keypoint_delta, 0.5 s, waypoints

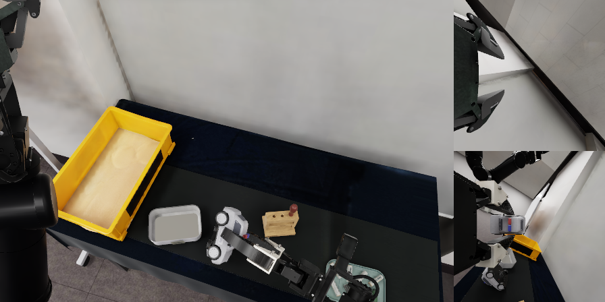R 4 757 254, -84 4 54, 28 88 38, 73. L -271 107 336, -3 -87 50, 90 19 38, 83. Camera 1058, 0 84 53, 100 0 0

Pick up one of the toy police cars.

R485497499546483544506414512
